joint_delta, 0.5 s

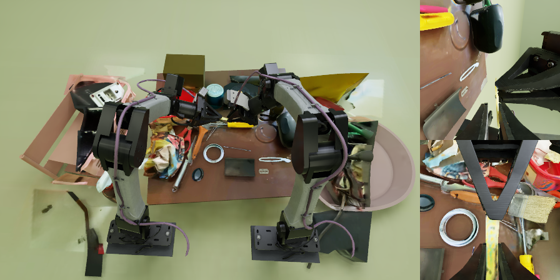R joints 9 112 87 -56 -45 -77, 371 -49 149, -1 72 -70, 100 1 -1, 9. L joints -11 113 71 -19 68 -31, 373 -2 148, 0 -94 -33, 0 -33 94, 8. Camera -107 9 850, 48 1 -87, 4 -100 0

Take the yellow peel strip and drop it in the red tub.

R500500500498499500515 L499497502496501499492
